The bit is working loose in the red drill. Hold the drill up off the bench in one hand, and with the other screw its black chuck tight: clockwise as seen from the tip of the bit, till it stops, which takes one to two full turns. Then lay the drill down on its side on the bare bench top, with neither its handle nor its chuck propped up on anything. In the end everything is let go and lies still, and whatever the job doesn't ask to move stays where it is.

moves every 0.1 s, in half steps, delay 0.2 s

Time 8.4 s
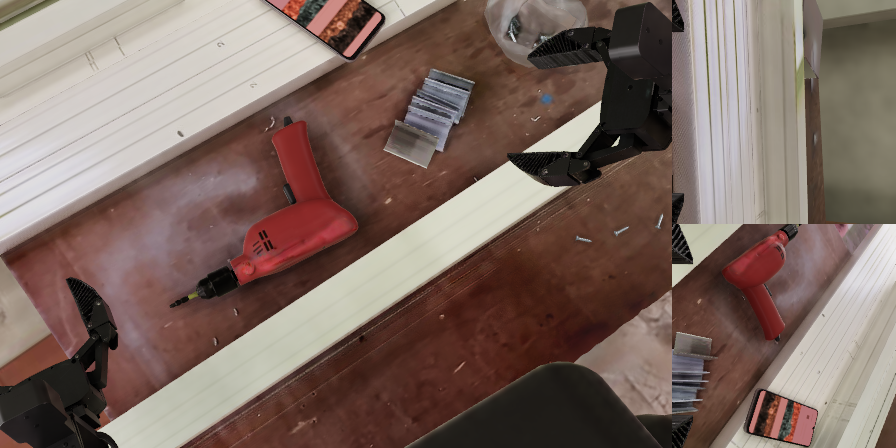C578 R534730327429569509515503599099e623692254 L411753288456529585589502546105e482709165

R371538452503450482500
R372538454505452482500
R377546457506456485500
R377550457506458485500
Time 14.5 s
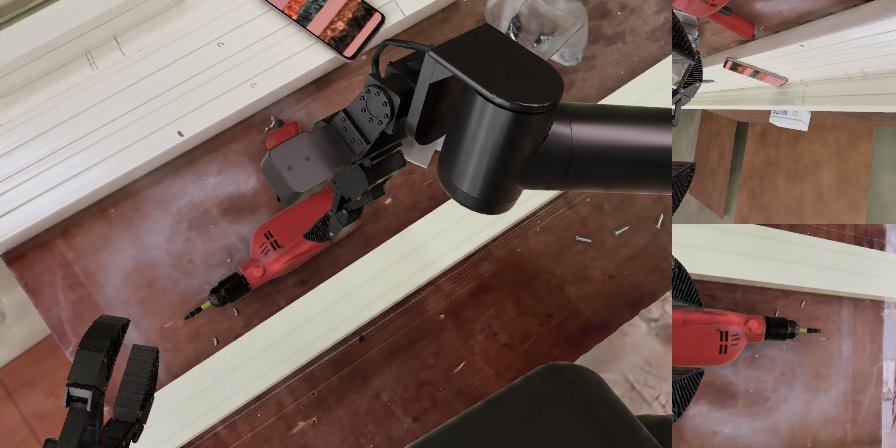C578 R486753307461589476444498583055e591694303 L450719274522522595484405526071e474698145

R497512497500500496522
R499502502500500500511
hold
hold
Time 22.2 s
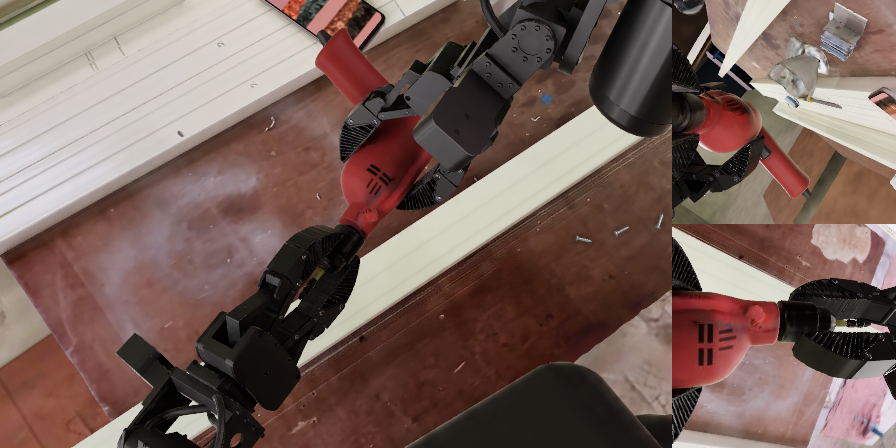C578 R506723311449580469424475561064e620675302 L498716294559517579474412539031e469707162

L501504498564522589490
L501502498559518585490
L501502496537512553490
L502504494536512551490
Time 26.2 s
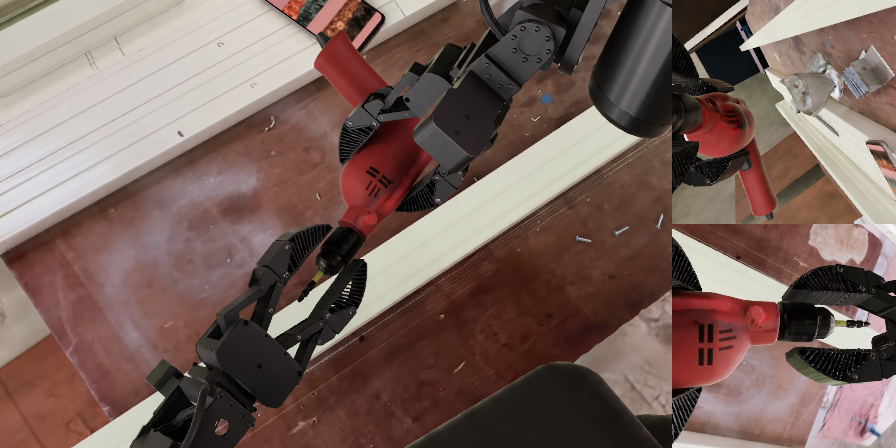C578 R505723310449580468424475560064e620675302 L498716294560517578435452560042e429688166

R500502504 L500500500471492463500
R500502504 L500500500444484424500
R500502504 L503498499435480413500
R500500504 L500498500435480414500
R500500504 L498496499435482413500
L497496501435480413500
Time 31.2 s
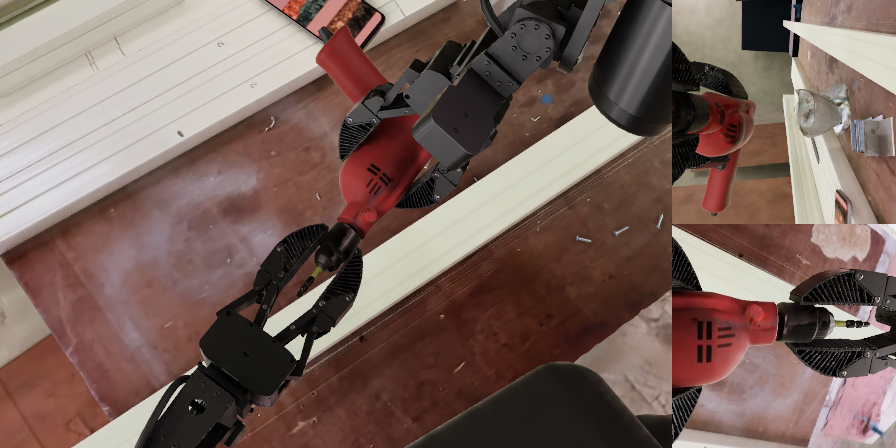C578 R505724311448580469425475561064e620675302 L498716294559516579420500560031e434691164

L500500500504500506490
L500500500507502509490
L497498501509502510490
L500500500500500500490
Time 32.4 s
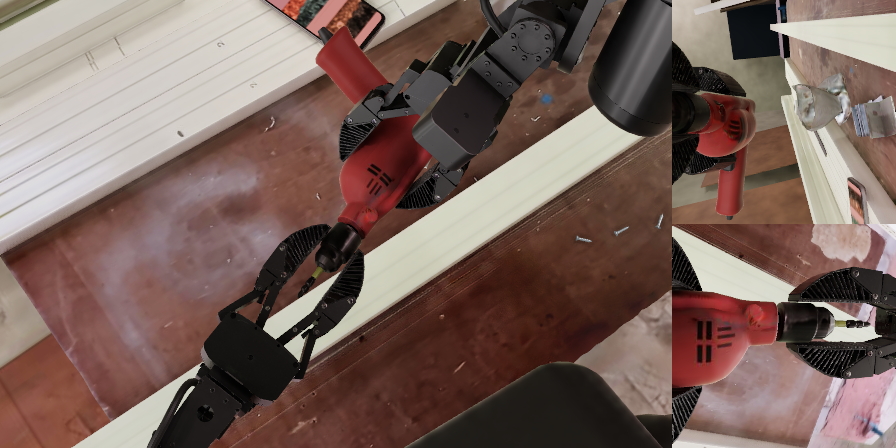C578 R505723311449580469425475561064e620675302 L498716294559516579422489561033e433689163

L472490461501500498508
L468490455489496485500
L472490457477494472500
L471490452468492455500
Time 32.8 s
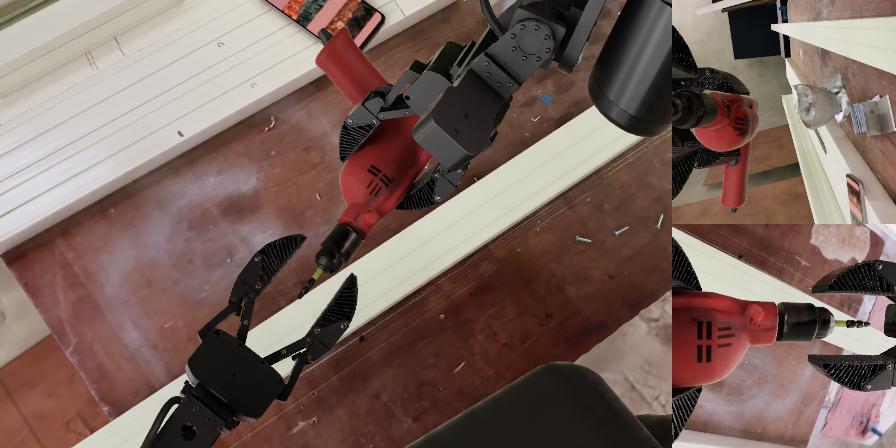C578 R505723311449580469425475561064e620675302 L493715288559516579420494560051e430684159

L466490448459490445500
L466492448456490442500
L468488451459490445500
R477514508499510497490 L471492454467492457500
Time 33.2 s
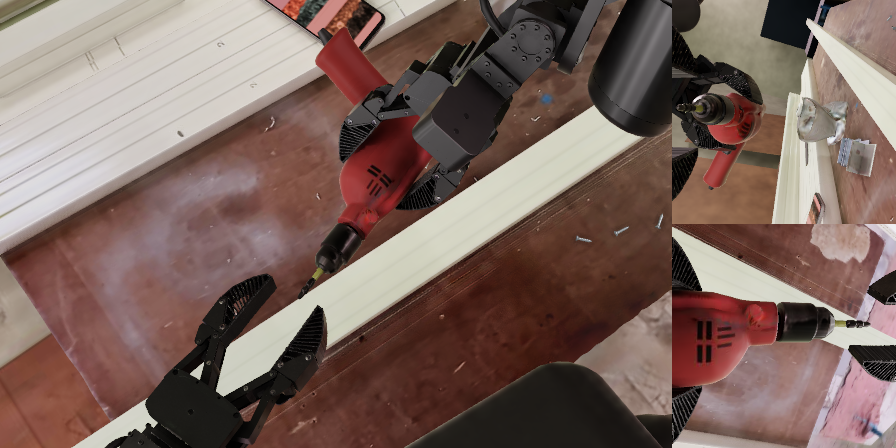C578 R505723311449580469425475561064e619676302 L486713279559516579423540550051e425671153

R456528515496520494490 L475492458476494469500
R426540520491538490490 L488496476489498485500
R411552525487552484490 L501498492
R412560522485560483490
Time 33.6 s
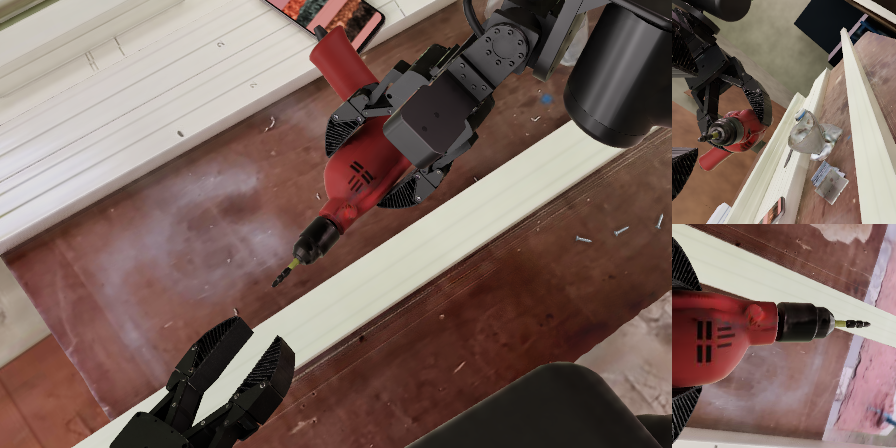C578 R498730314449582475434481573064e610683303 L481711271559516579433564537051e421660150

R421566516485562483490
R437582512486562482490
R445592509486560480490
R464598503488550482490
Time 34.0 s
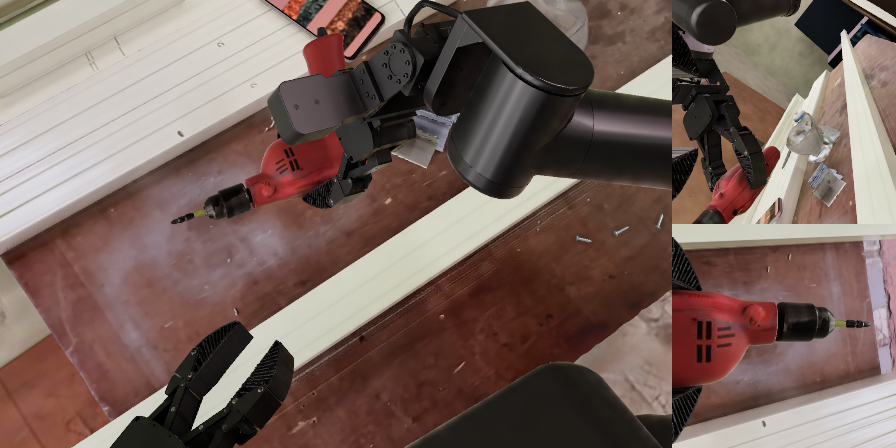C578 R484744319451587490472496596064e588696300 L481711271559516579433564537051e420659150

R476598501490538487490
R493598502494520493490
R500594500496508499490
R504568500
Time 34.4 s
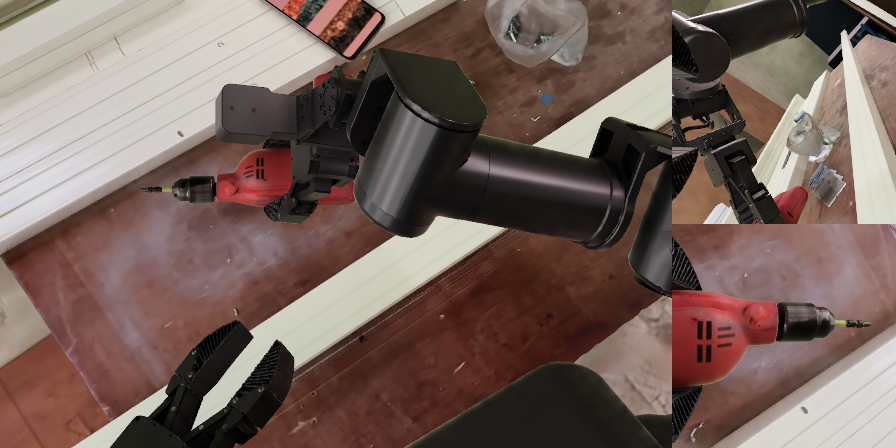C578 R479764320458591496499504600064e574704292 L481711271559516579433564537051e420659150

R503546497
R497526501
R495516502
R497512501
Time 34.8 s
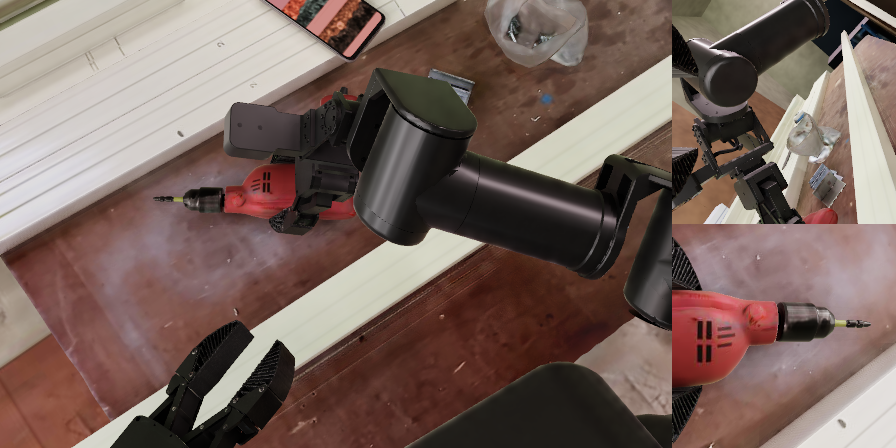C578 R479775320458591496500504600064e574707286 L481711271559516579433564537051e420659150

R497512501
R498508499
R501508498
R503508497
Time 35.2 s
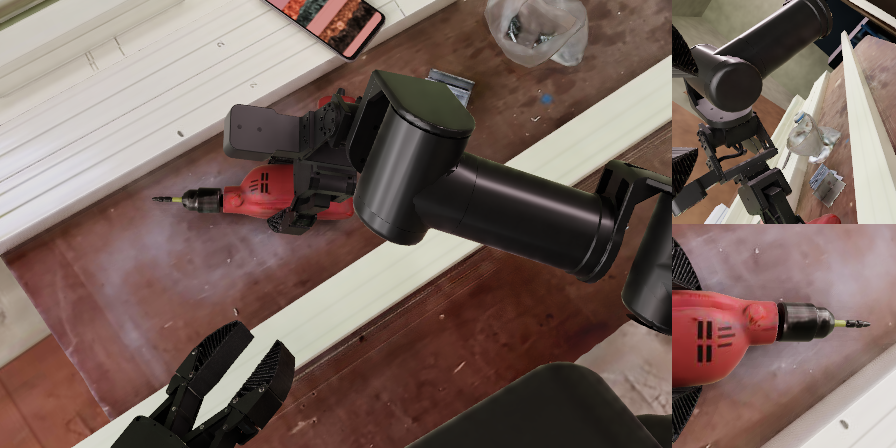C578 R479776321457590496500504600064e573707286 L481711271559516579433564537051e420659150

R503506497
R503506497
R503508497
R503508497
R503506497
R506506496499498497520
R506506496499498497520
R505502498501500498522
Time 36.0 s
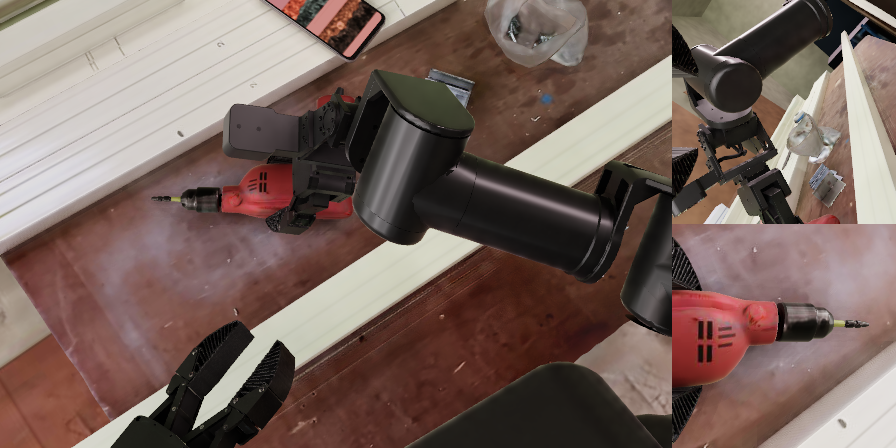C578 R478776321457590496500504600065e573707285 L481711271559516579433564537051e420659150

R508502497501500498513
R515480495499500497505
R523458496
R528426500501500503500
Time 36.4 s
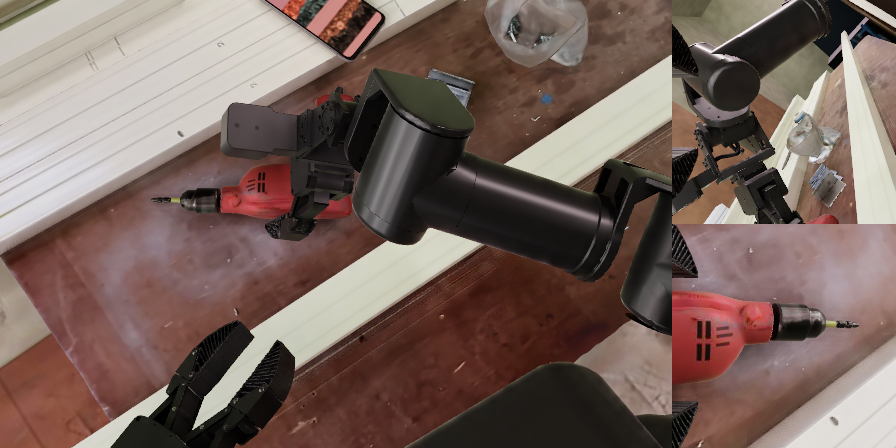C578 R479774320457590496500504600088e574707287 L481711271559516579433564537051e420659150

R533408498503500508500
R549412495507500522500
R559424491509500533500
R567454487506502524500
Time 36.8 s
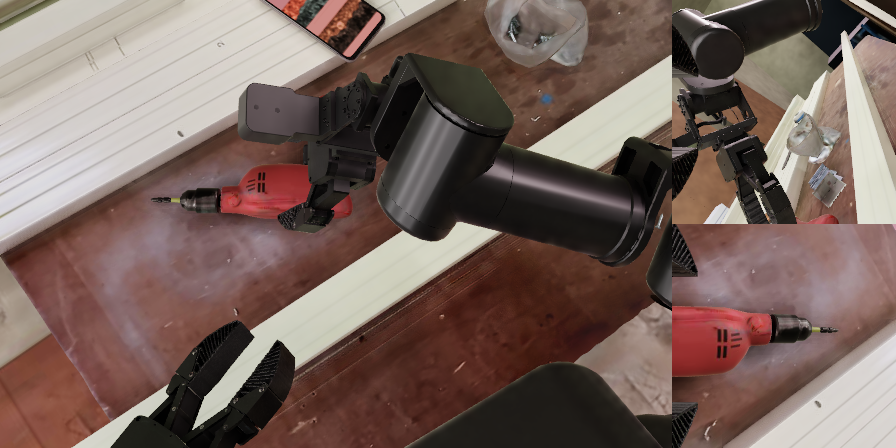C578 R483755321449586499499501600088e583706286 L481711271559516579433564537051e420659150

R559470486501502513500
R531490491500500506500
R517504496
R508510495
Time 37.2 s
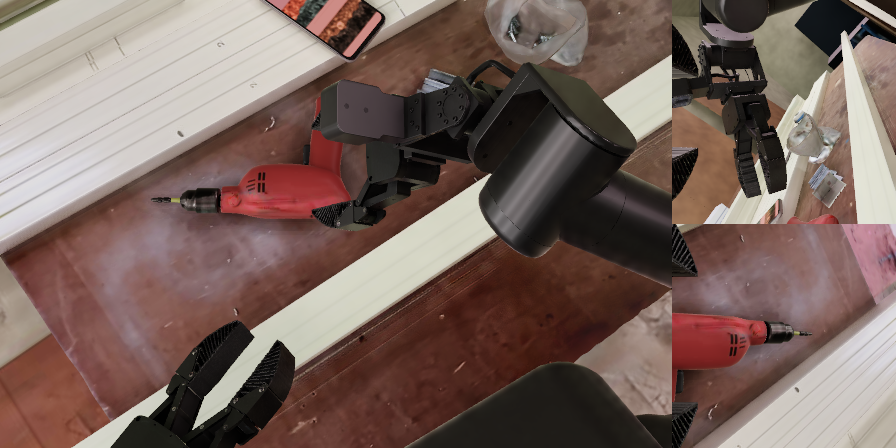C578 R492746319437578502499497600088e597706278 L481711271559516579433564537051e420659150

R506508496
R506510496
R505510498
R505510498
R506510496
R506510496
R505510498
R505510498
R506510496
R506510496
R505510498
R505510498
R506510496
R506510496
R505510498
R505510498
R506510496
R506510496
R505510498
R505510498
R506510496
R506510496
R505510498
R505510498
R505510498
R506510496
R506510496
R505508498
R505508498
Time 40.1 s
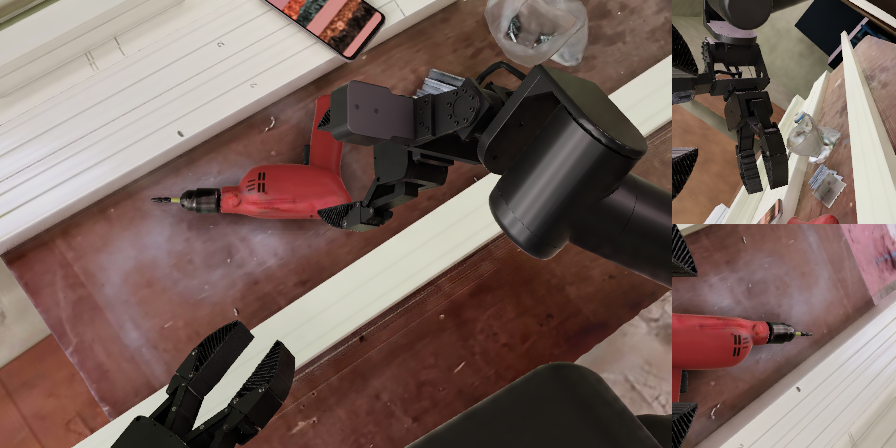C578 R493747319437578502499497600088e599706277 L481711271559516579433564537051e420659150

R505506498
R505506498
R505506498
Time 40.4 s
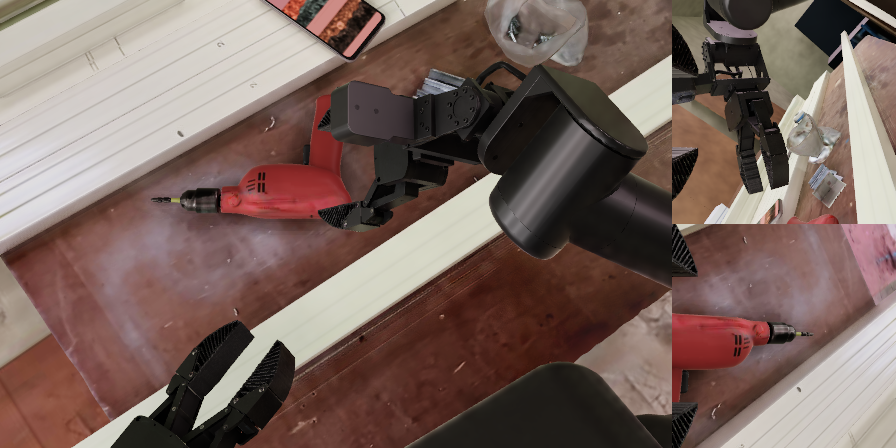C578 R493747319437578502499497600088e599706277 L481711271559516579433564537051e420659150

done
